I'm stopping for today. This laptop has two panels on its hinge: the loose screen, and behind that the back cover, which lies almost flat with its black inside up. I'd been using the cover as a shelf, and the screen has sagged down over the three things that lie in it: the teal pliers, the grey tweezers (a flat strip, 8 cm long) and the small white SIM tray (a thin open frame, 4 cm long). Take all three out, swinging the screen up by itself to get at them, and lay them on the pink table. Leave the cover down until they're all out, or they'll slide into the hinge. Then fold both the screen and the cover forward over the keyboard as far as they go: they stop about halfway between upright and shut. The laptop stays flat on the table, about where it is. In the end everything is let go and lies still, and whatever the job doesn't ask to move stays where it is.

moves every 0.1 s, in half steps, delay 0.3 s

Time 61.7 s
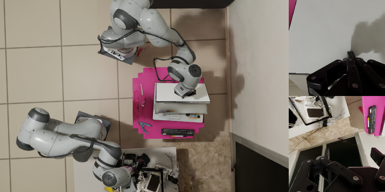C591 R506909142544588485534499594087e371865208 L568948245497592462600500493000e495841346

L501506482
L502504488
L502504488
L499508482
L499508482
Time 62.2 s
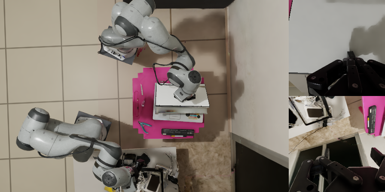C591 R506909142544588485534499594087e371865208 L567951239497593464600501492000e497840339

L500508484
L502506484
L502504488
L500500500
hold
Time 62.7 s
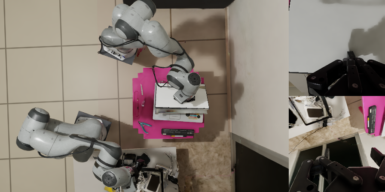C591 R506909142544588485534499594087e371865208 L567953236496593464600501492000e497839336

L499492504
L496492501
L498494502e499500510
hold
hold
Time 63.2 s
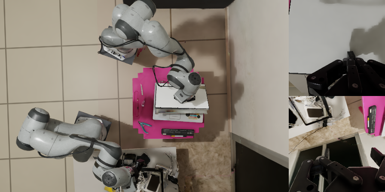C591 R506909142544588485534499594087e371865208 L567953237496593464600501492000e497839336

hold
hold
hold
hold
L502462528502500500540
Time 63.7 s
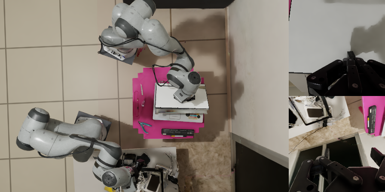C591 R506909142544588485534499594087e371865208 L567953237497593463600501492000e497840339

L504424554502500500540
L505398576500500502540
L503406574500500502540
L499454536502502500537
L499488506502502500528
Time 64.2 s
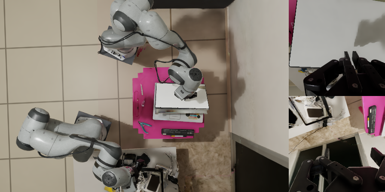C591 R506909142544588485534499594087e371865208 L568940246497593463600501493023e494841347

L499508494502500500518
L501502496500500500509
hold
hold
hold
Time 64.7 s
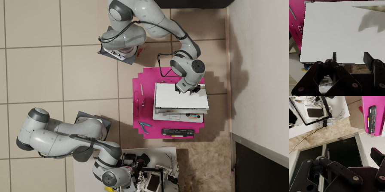C591 R506909142544588485534499594087e371865208 L568934250497593464600501492061e490843357

hold
hold
hold
hold
hold
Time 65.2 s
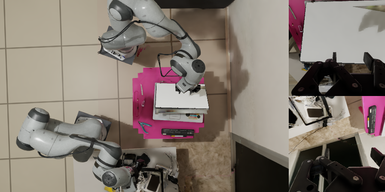C591 R506909142544588485534499594087e371865208 L568934251496593464600501492061e490843357

hold
hold
hold
hold
hold
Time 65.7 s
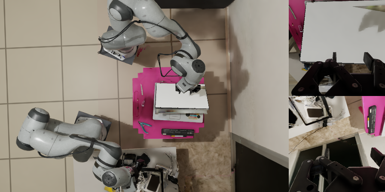C591 R506909142544588485534499594087e371865208 L568934251496593464600501492061e490843357

hold
hold
hold
hold
hold
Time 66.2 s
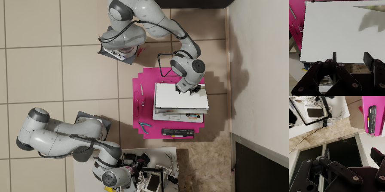C591 R506909142544588485534499594087e371865208 L568934251496593464600501492061e490843357

done
